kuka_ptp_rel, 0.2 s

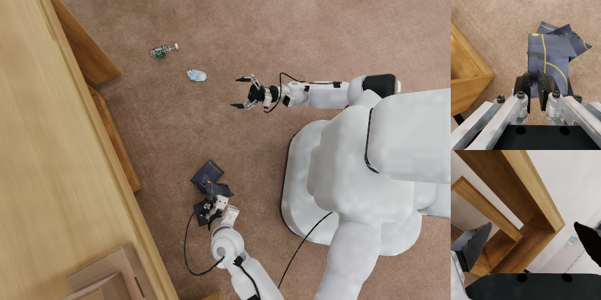R joints -93 68 36 113 -32 36 18, 409 -224 500, 86 30 40, -6 -73 68, 98. L joints -4 -13 42 -121 -11 24 52, 424 194 393, 31 -33 -89, -91 15 -38, 12. Camera 363 163 1441, 3 -17 -98, -98 -19 0

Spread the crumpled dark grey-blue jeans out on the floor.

R: PTP_REL {A1 0.39, A2 -3.06, A3 -1.08, A4 -0.80, A5 -7.13, A6 0.69, A7 3.90}
R: GRIP(58.0)
L: PTP_REL {A1 -4.84, A2 -2.58, A3 -1.20, A4 0.65, A5 4.12, A6 -3.27, A7 8.98}
L: GRIP(0.0)
